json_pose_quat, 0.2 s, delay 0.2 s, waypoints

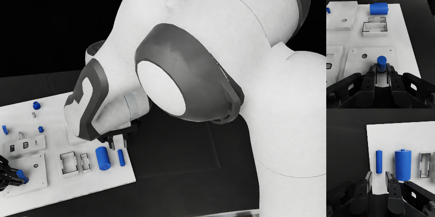R 413 28 55, 0 -1 -100, -10 100 -1, 26. L 351 299 39, 10 -71 -69, -99 -13 0, 15. Camera -200 -7 858, 66 -9 -74, -14 -99 0
{"right": {"position": [0.413, 0.028, 0.055], "rotation": [0.001, -0.050, 0.999, -0.003], "gripper": 0.026}, "left": {"position": [0.351, 0.299, 0.039], "rotation": [0.256, 0.692, -0.607, 0.295], "gripper": 0.015}}

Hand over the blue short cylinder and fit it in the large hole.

{"right": {"position": [0.413, 0.029, 0.054]}, "left": {"position": [0.351, 0.299, 0.041], "rotation": [0.252, 0.696, -0.607, 0.290], "gripper": 0.004}}
